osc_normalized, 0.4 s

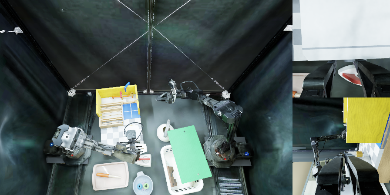R 279 -55 219, -17 99 1, 2 2 -100, 0. L 2 91 144, 46 7 -88, 16 -99 0, 28. Camera -218 11 1244, 44 0 -90, 2 -100 0

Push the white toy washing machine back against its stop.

[0.000, 0.000, 0.000, 0.000, 0.000, 0.000, 1.00, 0.191, 0.024, 0.002, 0.005, -0.017, 0.017, 0.08]
